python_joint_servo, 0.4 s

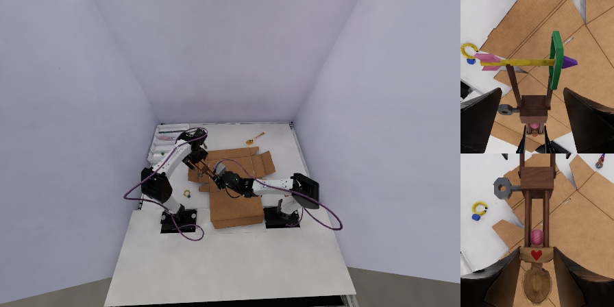R joints 70 86 45 15 18 8, 186 77 142, 58 70 -42, 78 -63 1, 40. L joints -26 94 85 -77 -15 -75, 274 188 168, 17 20 -96, 77 -64 1, 82. Camera -167 16 957, 54 -3 -84, -3 -100 1
right.servo_j([1.225, 1.503, 0.778, 0.264, 0.306, 0.146])
right.gripper.move(0.040)
left.servo_j([-0.448, 1.639, 1.485, -1.346, -0.253, -1.303])
left.gripper.move(0.082)

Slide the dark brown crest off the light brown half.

right.servo_j([1.225, 1.503, 0.777, 0.264, 0.304, 0.146])
right.gripper.move(0.000)
left.servo_j([-0.449, 1.635, 1.484, -1.341, -0.257, -1.303])
left.gripper.move(0.042)
